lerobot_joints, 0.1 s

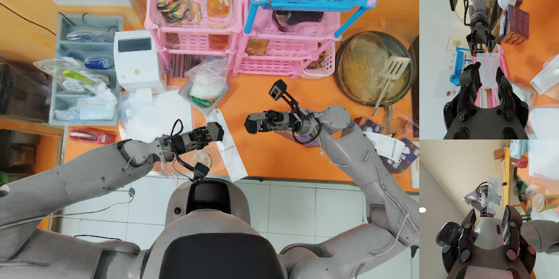R joints 11 -25 -13 -96 94 -1 60, 407 -103 315, -1 100 1, -18 1 -98, 59. L joints 115 60 -110 -130 49 37 22, 363 -12 311, 33 -92 -19, -30 9 -95, 31. Camera 285 13 931, 10 0 -100, 4 -100 0
{"right_j1.pos": 10.9, "right_j2.pos": -25.3, "right_j3.pos": -13.0, "right_j4.pos": -96.2, "right_j5.pos": 94.2, "right_j6.pos": -1.1, "right_j7.pos": 59.5, "right_grip.pos": 49, "left_j1.pos": 115.0, "left_j2.pos": 60.4, "left_j3.pos": -109.6, "left_j4.pos": -130.3, "left_j5.pos": 48.6, "left_j6.pos": 36.6, "left_j7.pos": 21.9, "left_grip.pos": 26}

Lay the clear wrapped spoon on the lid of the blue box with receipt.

{"right_j1.pos": 10.9, "right_j2.pos": -25.3, "right_j3.pos": -13.0, "right_j4.pos": -96.2, "right_j5.pos": 94.2, "right_j6.pos": -1.1, "right_j7.pos": 59.5, "right_grip.pos": 49, "left_j1.pos": 118.8, "left_j2.pos": 61.6, "left_j3.pos": -113.7, "left_j4.pos": -129.1, "left_j5.pos": 50.3, "left_j6.pos": 39.8, "left_j7.pos": 19.6, "left_grip.pos": 21}
